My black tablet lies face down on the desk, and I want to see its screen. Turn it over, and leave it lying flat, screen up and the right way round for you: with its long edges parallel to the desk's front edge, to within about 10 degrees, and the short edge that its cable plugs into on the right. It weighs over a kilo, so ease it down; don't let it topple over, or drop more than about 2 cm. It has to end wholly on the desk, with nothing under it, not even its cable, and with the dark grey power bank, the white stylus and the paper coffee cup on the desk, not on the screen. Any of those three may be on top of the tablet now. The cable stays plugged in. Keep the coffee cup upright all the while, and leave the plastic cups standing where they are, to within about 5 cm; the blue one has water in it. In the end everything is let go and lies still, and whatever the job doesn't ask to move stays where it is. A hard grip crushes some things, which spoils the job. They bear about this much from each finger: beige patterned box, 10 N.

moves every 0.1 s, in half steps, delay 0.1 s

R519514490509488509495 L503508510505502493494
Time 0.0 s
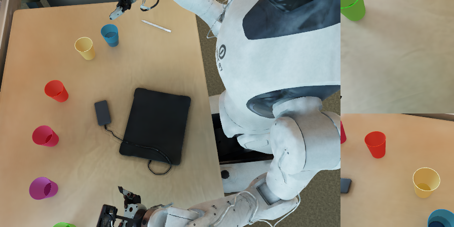C569 R440667413410525465464501593121e561695417 L456696245420558517522501598121e576688255

R537528480516478516495 L506516519508504485494
R546546483518476514491 L505516523508506483491
R546546483520474516494 L503516523508506483494
R546544483520474516492e562482523 L503518523508506483491e488486462
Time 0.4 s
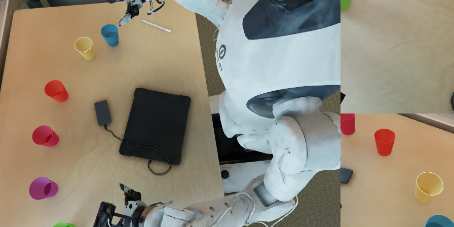C569 R447672408414519453450485585113e569694418 L458699249427565523524493597112e573688253

R546542481518476516494e557480529 L505518523510506483494e493480455
R549546480520474514491 L508520521508506481491
R547546479520474514494 L505520523508506483494
R546544481520474516491e549458564 L503516525508506483491e487478458
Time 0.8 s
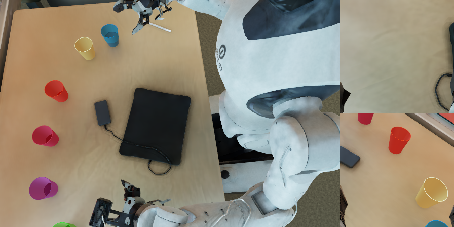C569 R457679404421515440439465571103e579690422 L459702254437571531527483595102e571685247

R549546476520472516494e544452568 L505518523508506481494e490472448
R551548476520472514491 L508520519506506483491
R549548476520472514494 L507522523508506483494
R549546476522472517492e517436579 L507520525508506481491e482476466
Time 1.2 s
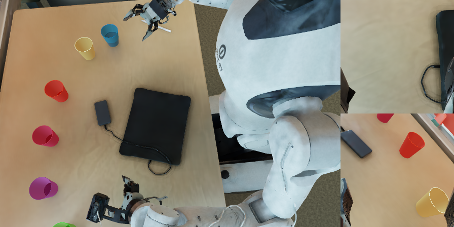C569 R466686400432514428434446552092e587682434 L460706259448576538528474592092e567681240

R549546474522472517494e511432580 L505518525508506481494e483470458
R556552470523470513492 L506522519506506483491
R554550472520472514494 L507524523508506483494
R552546472520472516491 L507522525510504481491e478478477
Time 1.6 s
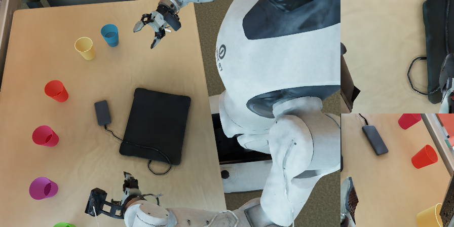C569 R476694394445518418434430529083e589671447 L462709264460580545528464589082e563678235

R552546472520472514494 L505522527510504481494e477472469
R552546472520472516492 L506526521506506483491
R552546470520472516494 L507526527508506483494
R552546468520472516491 L507524529508506483491e471484491
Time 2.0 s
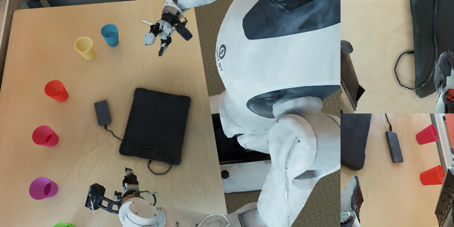C569 R486703389459524412442419505073e588666451 L463714270472581552526454585072e558674232

R552544468520472516494 L504524531508506483494e470478484
R552546466520472516492 L505528525506506481491
R553546462518472516494 L507530529508506481494
R535526476511482509500 L504518519505504489500
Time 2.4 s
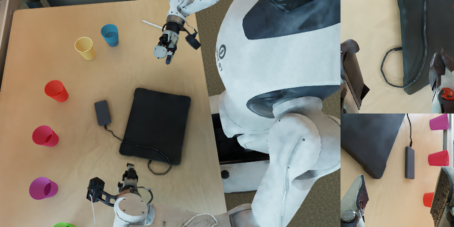C569 R495712383473534410454413481063e586663454 L465719276485580558523446581062e552672232

R533526476511484509494 L502518520505504491494e480480486
R542538469516478516495 L503524527508504487495e473476487
R535528474511482509500e486490513 L505524513503502488500
R533526474511482509494e484492512 L504522519505502489494
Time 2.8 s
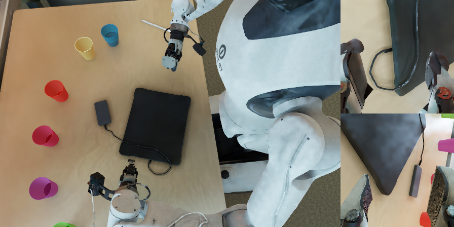C569 R503719377482541410466412467056e584662456 L466723281493578562520440578056e547670232

R540538468516478516494 L505524529508506487494
R534530472511484511500 L505520525505504489500e474484497
R531526473509484509494 L504518521505502491494e473478491
R532530471513482512495e472490517 L505524513501504488494
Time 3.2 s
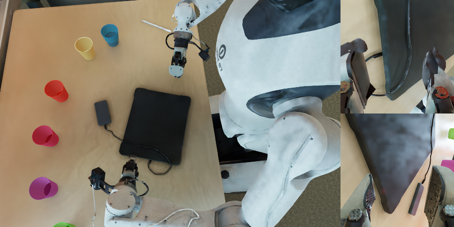C569 R509726372489548413478413456050e582661458 L466727286500575566517435574049e543670234

R532526471511482511500e467484520 L504524519503504488500
R522514484507488507500 L500512514503502494500
R516512488505492505495 L503510510503502494495e483482494
R516516486505492505495 L503510510503502494495e479478491
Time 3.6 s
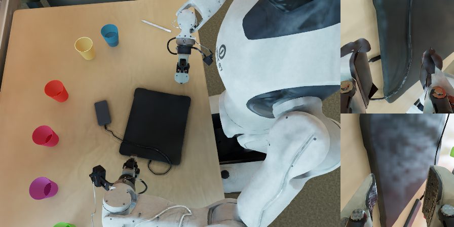C569 R514730368494553415489415448045e577659460 L467730289506573568514432572044e539669235

R516514486505492505500e468484516 L502514502498502496500
R514510487505494505500e461478522 L502510504500502496500
R515510492505492505500 L501506508502502496500
R513508489504494504500 L501506506502502496500e484486498
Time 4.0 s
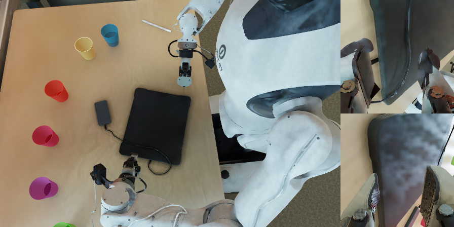C569 R517733366496556418494417444041e573657462 L467732290509572568513431571040e536666235

R509508491504494504500e475492509 L501506506e484482496
R509508491502494502500e469488510 L500508500498502496500
R509506495502494502500 L500506502
R504504496 L500504502
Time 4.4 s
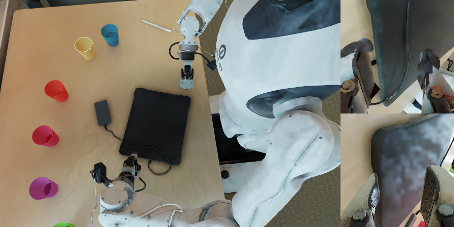C569 R519735365498558419499419442041e569656463 L468733292512571569512430570040e534665235

hold
hold
hold
R498506500
R498512500
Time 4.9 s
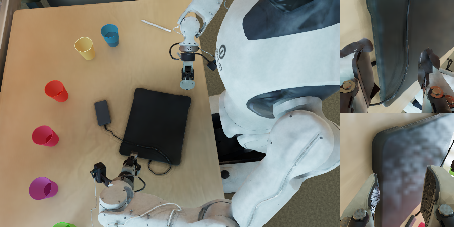C569 R519735364498558419499419442041e569656463 L468734292512571569512430570040e533665236

R500512502
R502512502e477492505
R502514502e473492507
R502514504
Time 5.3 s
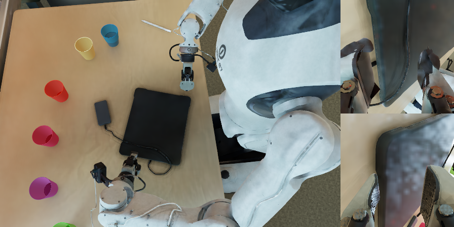C569 R519737364498558418499418442041e567657463 L468734292512571569512430570040e533665236

R500510500
R500510500
R500510500e484496502
R500510500e479494506
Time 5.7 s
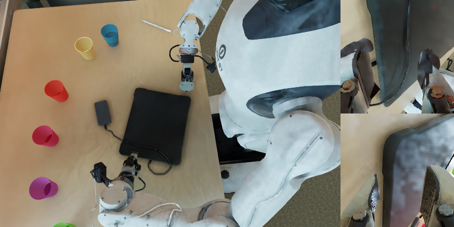C569 R519739364498558419499419442041e566657463 L468734292512571569512430570040e533665236

R500508502
R500508502
R500510502
R500510500
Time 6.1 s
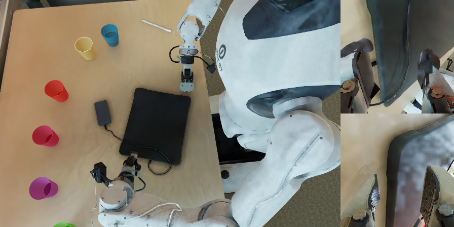C569 R519741365498558419499419442041e563657464 L468734292512571569512430570040e533665236

R502508500e486498502
R502508500e481496504
R500510502
R500510500
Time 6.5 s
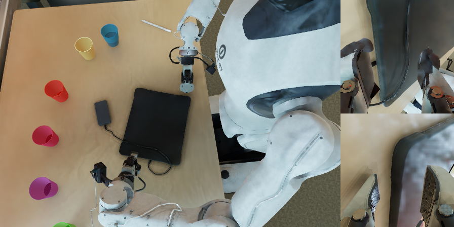C569 R519743364498558419499419442041e562657464 L468734292512571569512430570040e533665236

R500510500
R500510502
R502514504e486498500
R500500500500500500500
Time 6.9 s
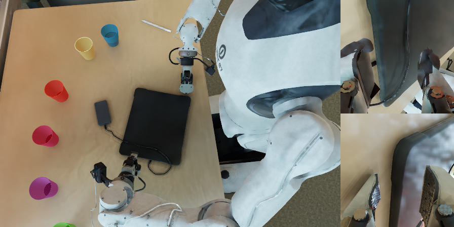C569 R519743364498557418500418443040e561658463 L468734292512571569512430570040e533665236

R500500500
hold
hold
R502494500
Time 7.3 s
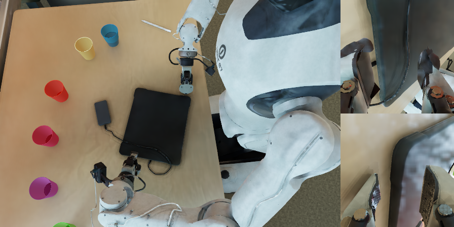C569 R519743363498557418500418443040e560658464 L468734292512571569512430570040e533665236

R502488500
R500490500
R498496500
hold
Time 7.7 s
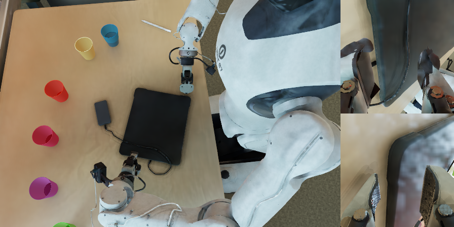C569 R519742363498557418500418443040e559657464 L468734292512571569512430570040e533665236

hold
R493500489 L498526514
R487502476 L497554526
R488500479 L501548522
R496506485 L501522508
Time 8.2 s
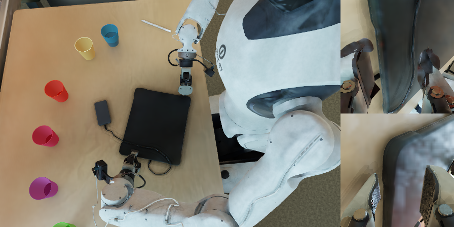C569 R517742361498557418500418443040e559659463 L467740295513571569513430570040e531666239

R499512488 L500506500
R500508484e482508496 Le495488491
R498504484e478502497 Le493486489
R497502488 L498502496
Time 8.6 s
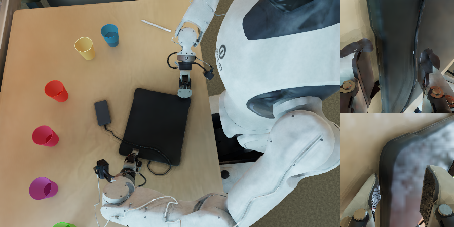C569 R517743358498557418500418443040e558661461 L468741296513571570512429570040e531666240

R500500500 L500500500
R500500500 L500500500
R502504502
hold
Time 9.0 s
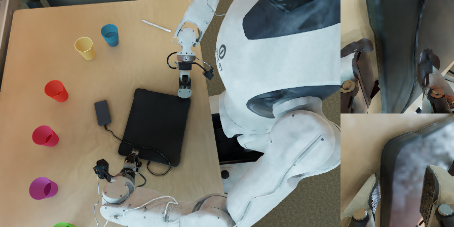C569 R517743358498557418500418443040e559662461 L467741296512571569512430570040e530666240

hold
hold
hold
hold
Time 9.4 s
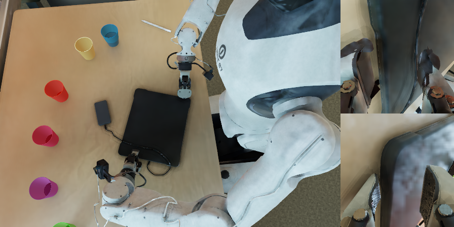C569 R517743358498557418500418443040e559662461 L468741296513571569512430570040e530665240

hold
hold
R500502500502500500480 L500502502
R500502502502500498480 L500504502
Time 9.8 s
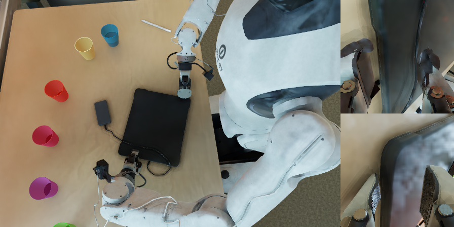C569 R517744358498558418500418442037e559662461 L467742296512571569512430570040e530665240

R500502500502500498507 L502506504
R500498498500500500517 L502508504
R498500496502500500512e483494504 L502506504
R498504498e480494502 L502504502e492490499
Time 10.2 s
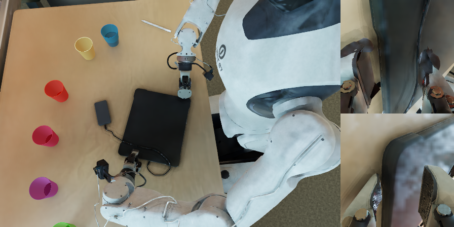C569 R517744358498558419499419442038e558662461 L467742296512571569512430570040e530665240

R498504498 Le490488497
R498504496
R496500496
R500500500500500500500
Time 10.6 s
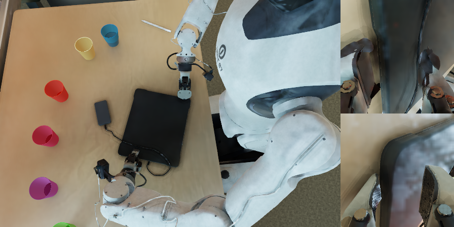C569 R517743357499559419500419441039e556661461 L467743296512571569512430570040e529664239

L500500500
hold
hold
hold
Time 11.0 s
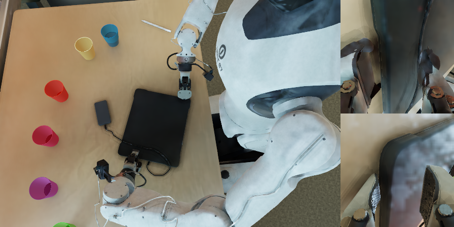C569 R517743357499558419500419442040e556661461 L467743296512571569512430570040e529664239

hold
R498500504502500500480
R497500508502500500480
R495498507500500500507
R494494503498502500517
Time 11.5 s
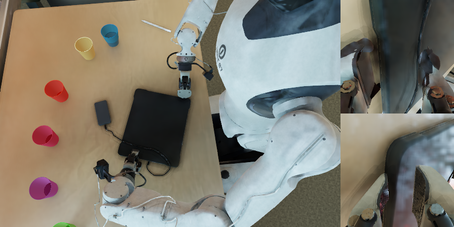C569 R517744358499559419500419441026e556661462 L467743296512571569512430570040e529664239

R489498505500502500512
R485500506e484494502
R483500504e480494502
R483502504
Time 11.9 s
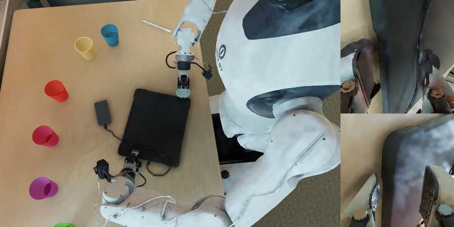C569 R515743359498559419499419441040e555660462 L467743296512571569512430570040e529664239

R483502504
R488500503
R486500502
R484500502
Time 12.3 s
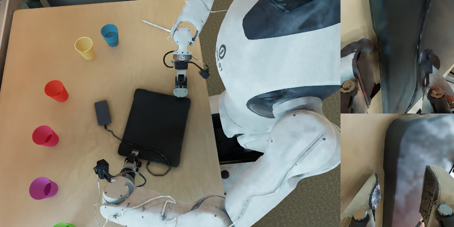C569 R512743359498559419499419441040e553660462 L467743296512571569512430570040e529664239

R482498502
R484498502
R481500504
R483500504e484496500
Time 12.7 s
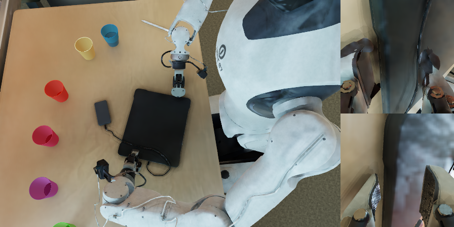C569 R510743360498559419499419441040e552660461 L467743296512571569512430570040e529664239

R484500502e482496500
R483502504
R485500504
R492500501
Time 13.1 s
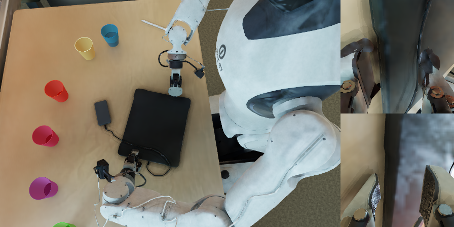C569 R507743361498559419499419441040e550660461 L467743296512571569512430570040e529664239

R496502500
hold
R500502500
R500504500
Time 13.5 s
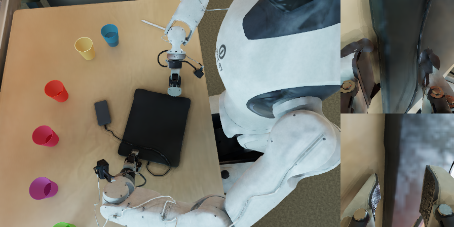C569 R506743360498559419499419441040e550660461 L467743296512571569512430570040e529664239

R500504500
R500506500
R500500500
hold
hold
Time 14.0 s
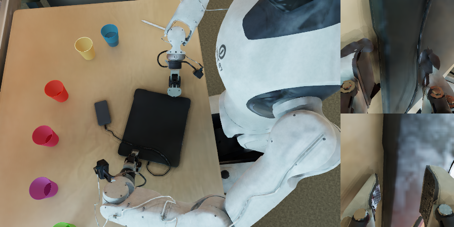C569 R506743360498559419499419441040e550661461 L467743296512571569512430570040e529664239

hold
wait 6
R500498498
R500498498498500500500
R500498496
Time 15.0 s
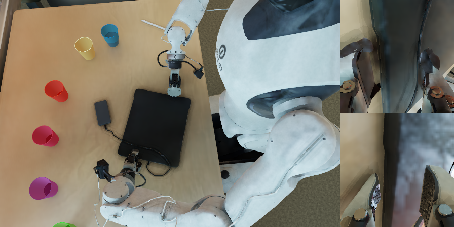C569 R506743360498559419499419441040e550661461 L467743296512571569512430570040e529664239

R500500496
R499498492
R499500492
R499498492
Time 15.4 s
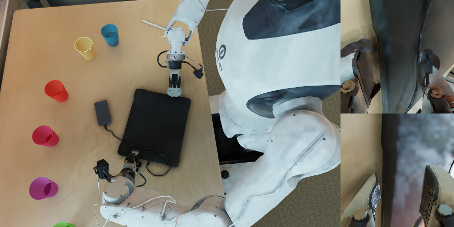C569 R506743360498558419499419442040e550661461 L467743296512571569512430570040e529664239

R501500494
R499498492
R499498490e488498499
R500500500
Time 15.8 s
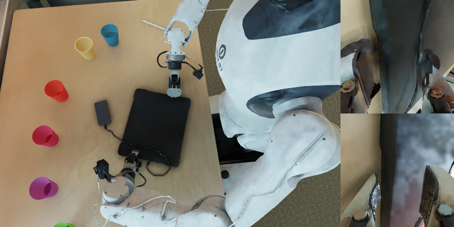C569 R506743359498559419499419441040e550661461 L467743296512571569512430570040e529664239

hold
hold
hold
R498496498
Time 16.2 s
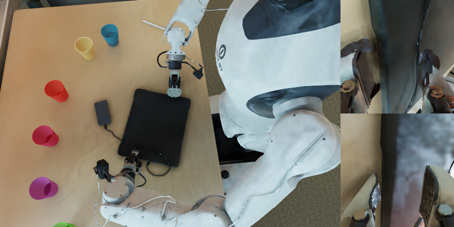C569 R506743359498558419499419442040e550661461 L467743296512571569512430570040e529664239

R498492498
R500486498498500500500
R500482500494500499500
R500488500
R498494500
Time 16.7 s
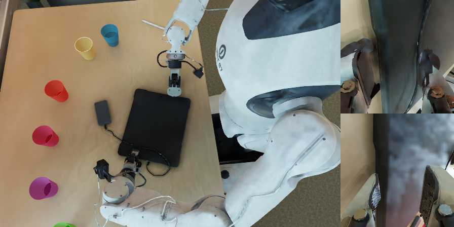C569 R506741359498557418499418443040e550660461 L467743296512571569512430570040e529664239

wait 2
R500502500
R500504500502500502500
R500508500
R502508498502500500500
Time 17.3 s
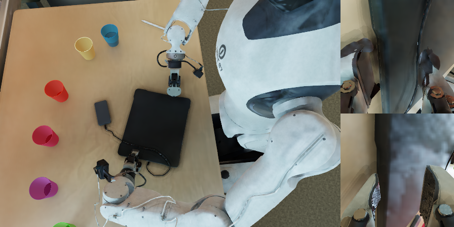C569 R506742360498557418499418443040e550660461 L467743296512571569512430570040e529664239

R502506496
R501502494
R499500494
R499500492
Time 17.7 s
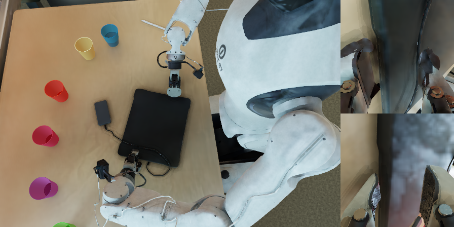C569 R506743359498558418499418442040e550661461 L467743296512571569512430570040e529664239

R499500490
R499498488e488500499
R500500500
R500500500500500500500
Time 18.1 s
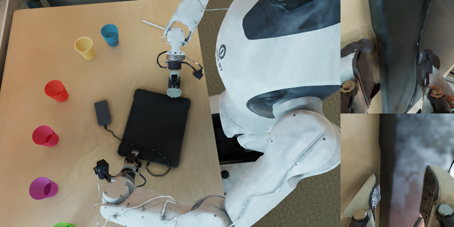C569 R505743359498558419499419442040e549661461 L467743296512571569512430570040e529664239

hold
hold
R500494496
R500492496
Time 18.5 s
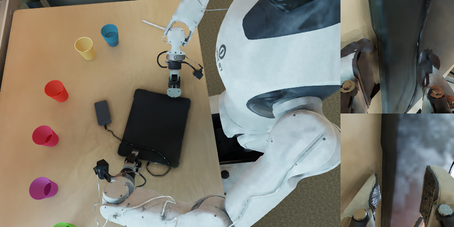C569 R506743359498559419499419441040e549661461 L467743296512571569512430570040e529664239

R498486498496500502500
R496482500492500501500
R498486500
R498494498
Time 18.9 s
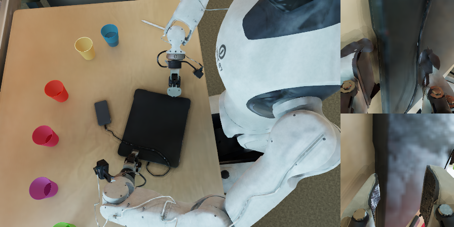C569 R506741359498556417499417444041e550660461 L467743296512571569512430570040e529664239

R498496498
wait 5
R506500503502500500500
R511502505506500501500
R528506503
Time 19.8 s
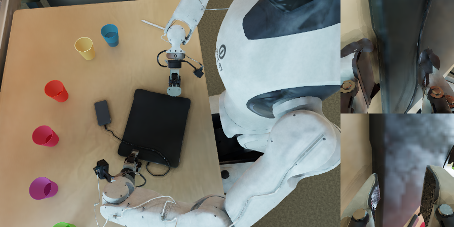C569 R506740359498557418499418443041e550660461 L467743296512571569512430570040e529664239

R536510500
R532512500
R528510499
R526510501
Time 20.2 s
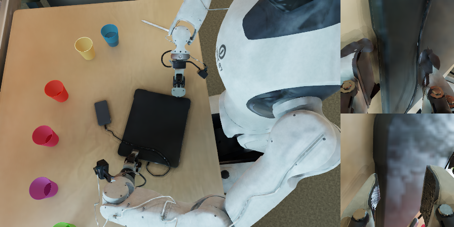C569 R511741358497558418500418442041e551659462 L467743296512571569512430570040e529664239

R526510499
R522508501
R518508502
R516510500
